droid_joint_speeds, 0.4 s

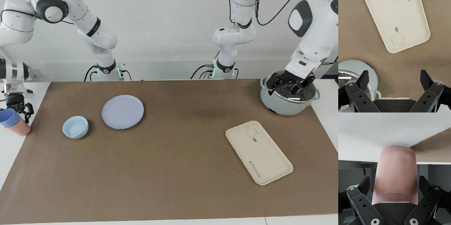R joints -30 22 -27 -128 102 107 35, 508 -762 56, 92 26 -30, -28 96 0, 87. L joints 6 -2 -6 -97 1 93 4, 540 443 311, -3 3 -100, -3 -100 -3, 87. Camera 1024 -25 892, -57 3 -82, 3 100 1

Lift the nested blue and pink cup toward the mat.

[0.01, 0.01, -0.02, 0.01, 0.00, -0.02, 0.00, 0.46, 0.00, 0.00, 0.00, 0.00, 0.00, 0.00, 0.00, 0.00]
